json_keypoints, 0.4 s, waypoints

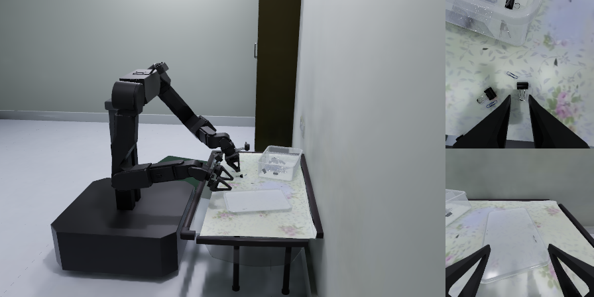R 438 -217 105, 93 1 -37, 2 -100 1, 99. L 447 90 45, 41 4 -91, 11 -99 0, 30. Camera 598 -1754 828, -12 93 -34, 99 12 0
{"right": {"points": [326.7, -218.8, 149.0, 437.0, -157.4, 104.1, 439.3, -276.6, 105.2]}, "left": {"points": [397.1, 84.5, 154.1, 449.2, 64.6, 44.9, 443.9, 114.7, 44.8]}}

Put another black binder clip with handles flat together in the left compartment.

{"right": {"points": [326.0, -219.3, 146.3, 436.3, -157.9, 101.4, 438.6, -277.1, 102.4]}, "left": {"points": [390.1, 75.7, 145.9, 444.3, 56.4, 37.5, 438.3, 107.5, 37.6]}}
